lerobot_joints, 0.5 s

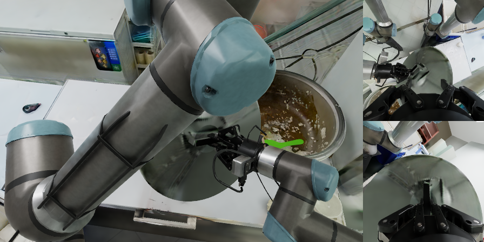R joints 79 -112 125 -127 -32 55, 433 -27 387, 39 79 -48, 59 18 78, 21. L joints 38 -72 28 -40 -82 -40, 430 30 572, 4 17 -99, 21 96 17, 87. Camera 78 -34 989, 54 16 -83, 29 -96 0
{"right_j1.pos": 78.6, "right_j2.pos": -112.4, "right_j3.pos": 125.4, "right_j4.pos": -127.2, "right_j5.pos": -31.7, "right_j6.pos": 55.1, "right_grip.pos": 24, "left_j1.pos": 38.2, "left_j2.pos": -72.1, "left_j3.pos": 28.2, "left_j4.pos": -39.8, "left_j5.pos": -82.4, "left_j6.pos": -39.8, "left_grip.pos": 99}

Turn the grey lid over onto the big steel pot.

{"right_j1.pos": 76.6, "right_j2.pos": -90.7, "right_j3.pos": 97.7, "right_j4.pos": -112.3, "right_j5.pos": -44.3, "right_j6.pos": 68.9, "right_grip.pos": 0, "left_j1.pos": 38.2, "left_j2.pos": -72.1, "left_j3.pos": 28.2, "left_j4.pos": -39.8, "left_j5.pos": -82.4, "left_j6.pos": -39.8, "left_grip.pos": 100}
